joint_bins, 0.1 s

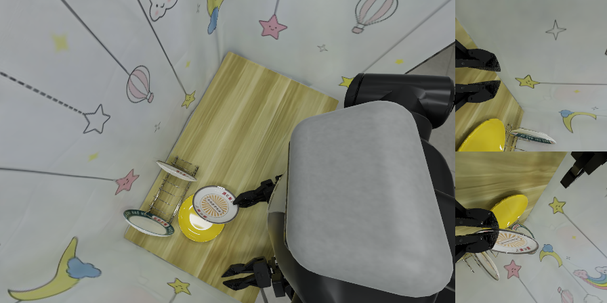R joints 25 -34 59 -109 53 3 -30, 158 83 94, 72 69 -10, 51 -43 75, 5. L joints 59 19 -23 -95 -2 -56 70, 82 344 91, 75 63 -19, 64 -77 1, 17. Camera 216 43 862, 7 -17 -98, -91 -42 0

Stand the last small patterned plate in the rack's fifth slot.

125 135 129 137 116 114 122 0 128 128 128 128 128 128 128 51
